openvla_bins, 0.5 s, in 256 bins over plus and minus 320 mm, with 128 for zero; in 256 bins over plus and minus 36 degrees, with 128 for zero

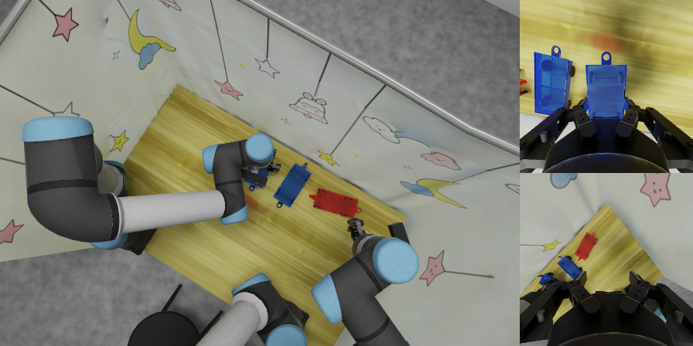R 253 192 843, 6 14 99, 27 95 -15, 85. L 2 -26 1139, 1 15 99, -94 -35 6, 68. Camera 1202, -1 -15 -99

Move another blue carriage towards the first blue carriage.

128 128 128 128 128 128 255 130 131 135 128 132 154 166
